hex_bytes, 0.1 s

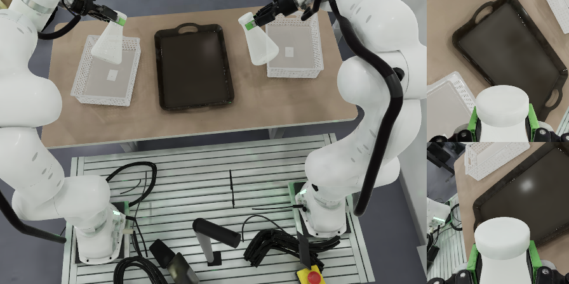R 109 880 819, -84 52 -14, 16 50 85, 46. L -345 888 841, 66 74 11, 67 -52 -53, 46. Camera 1120, -1 92 40, 100 2 0

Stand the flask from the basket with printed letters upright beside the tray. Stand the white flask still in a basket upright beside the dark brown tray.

8137908A482F89C75FEB08688A38967838DA8D2EBB
